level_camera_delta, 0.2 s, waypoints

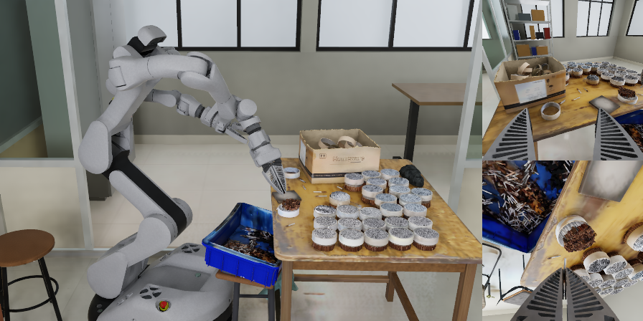R 153 734 1683, 41 79 -45, 87 -20 44, 3. L 40 660 2115, 88 38 -30, -33 1 -95, 119. Camera 843, 0 34 94, 100 0 0

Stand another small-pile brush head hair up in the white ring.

R497500517490486497497
